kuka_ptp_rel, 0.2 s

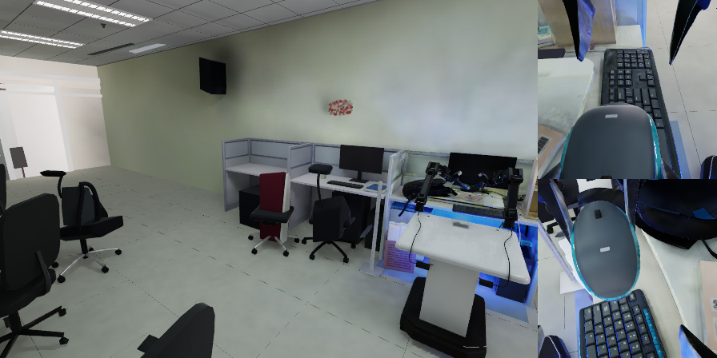R joints 13 102 87 -38 -53 -44, 400 -86 241, 18 85 -49, 97 -25 -7, 85. L joints -16 117 105 -48 60 60, 413 27 232, -3 -90 -44, -100 3 -1, 59. Camera -2638 73 901, 79 56 -24, 58 -82 0

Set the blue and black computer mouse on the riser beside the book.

R: PTP_REL {A1 0.31, A2 2.41, A3 3.93, A4 -3.97, A5 -0.70, A6 -3.89}
R: GRIP(86.2)
L: GRIP(18.1)
